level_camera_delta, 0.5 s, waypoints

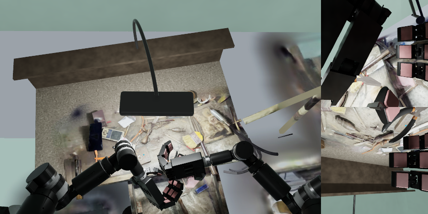R 50 1285 374, -42 91 -2, -84 -39 37, 31, tips -26 91 161, -19 143 170, -40 140 125, -37 160 100. L 22 1339 280, 6 95 31, -88 -9 46, 48, tips -23 -99 156, -27 -145 160, -34 -168 137, -34 -185 109. Camera 1452, 0 90 43, 100 1 0

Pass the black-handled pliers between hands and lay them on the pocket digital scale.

R500500500500500500499t501500501i500500500m500500500r500500500 L503501501500500500499t500500500i500500500m500500500r500500500
